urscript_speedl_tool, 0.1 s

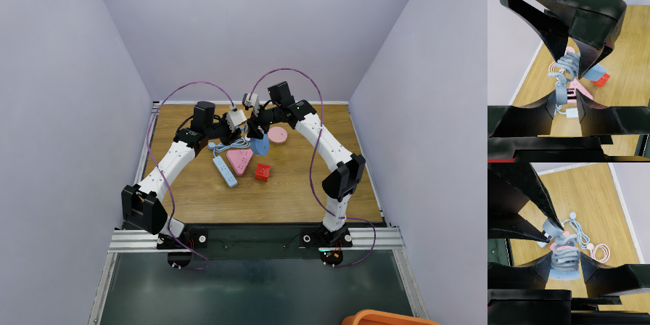R 33 695 542, -79 58 19, 23 -1 97, 58. L -14 692 526, 77 42 47, 40 24 -88, 38. Camera 955, 1 87 49, 100 -1 0

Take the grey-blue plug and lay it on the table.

speedl(in_tool([-0.024, 0.003, 0.005, 0.03, -0.10, 0.06]), a=5) # right
rq_move(35) # right
speedl(in_tool([0.000, 0.000, 0.000, 0.00, 0.00, 0.00]), a=5) # left
rq_move(255) # left
